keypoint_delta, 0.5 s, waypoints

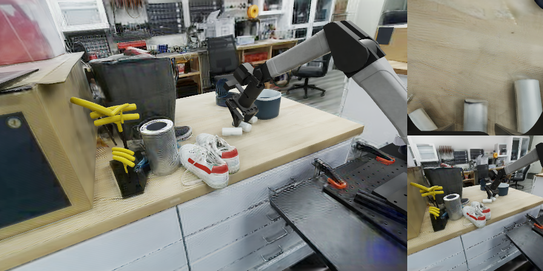R 133 377 766, -35 82 46, 79 0 61, 57. Camera 404, -4 48 87, 100 8 0

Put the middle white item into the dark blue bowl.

R492509509502496509496496501
